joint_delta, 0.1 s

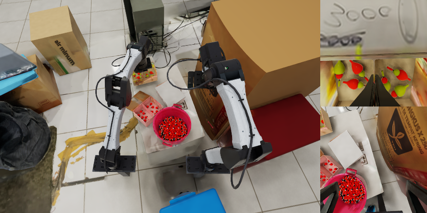R joints 15 77 99 -84 8 15, 276 -178 304, 48 -1 -88, -2 -100 0, 98. L joints -15 140 133 -68 -6 -29, 525 114 80, 28 4 -96, 26 -97 3, 2. Camera -165 -15 914, 47 2 -88, 2 -100 -2

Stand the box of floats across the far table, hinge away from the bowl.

L502530476523493492498
